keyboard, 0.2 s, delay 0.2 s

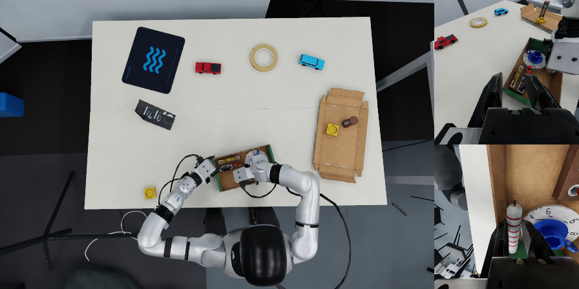R 152 1187 1, 7 97 -25, -24 26 94, 22. L -6 1103 55, 64 53 56, 66 0 -75, 36. Camera 1222, 0 99 11, 100 0 0

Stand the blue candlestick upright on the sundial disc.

R> f2 x22 L> x1
